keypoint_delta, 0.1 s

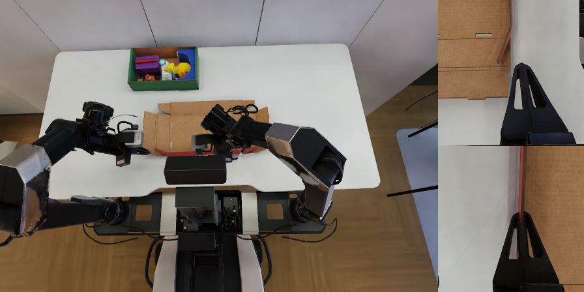R -12 778 235, -34 94 2, -4 -3 100, 2. L -230 727 217, 63 78 2, 3 1 -100, 0. Camera 820, 0 95 31, 100 0 0

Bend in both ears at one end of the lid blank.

R500500500500500504500500495 L504523504499501500499501500
